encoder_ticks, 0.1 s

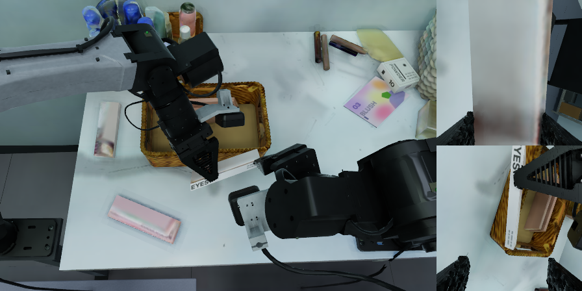R joints 97 78 72 -61 30 -26, 48 -90 212, 46 40 -80, 75 30 59, 62. L joints -60 112 90 -61 45 -2, 93 1 139, -57 -43 -70, -65 -29 70, 49. Camera -120 5 716, 41 -4 -91, -2 -100 3
3151,2934,2872,1354,2395,1756,62,1366,3318,3075,1355,2560,2029,49

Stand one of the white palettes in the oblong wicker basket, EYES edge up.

3182,2957,2895,1394,2443,1769,62,1376,3320,3099,1334,2607,2043,43
